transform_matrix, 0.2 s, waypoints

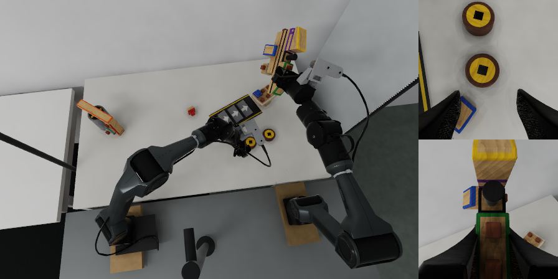R 376 -260 327, 91 14 -39, -6 -88 -46, 31. L 262 -150 56, 5 -44 -90, -96 -26 7, 70. Camera -46 -5 908, 37 -2 -93, -9 -100 -2
right matrix: 0.405 -0.063 0.912 0.376 -0.447 -0.884 0.137 -0.260 0.798 -0.464 -0.386 0.327; gripper: 0.031
left matrix: 0.261 -0.964 0.051 0.262 -0.861 -0.256 -0.439 -0.150 0.436 0.071 -0.897 0.056; gripper: 0.070

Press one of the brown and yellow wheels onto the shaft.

right matrix: 0.405 -0.063 0.912 0.376 -0.449 -0.883 0.138 -0.260 0.797 -0.465 -0.386 0.327; gripper: 0.000
left matrix: 0.202 -0.972 0.118 0.271 -0.841 -0.234 -0.489 -0.164 0.503 -0.001 -0.864 0.072
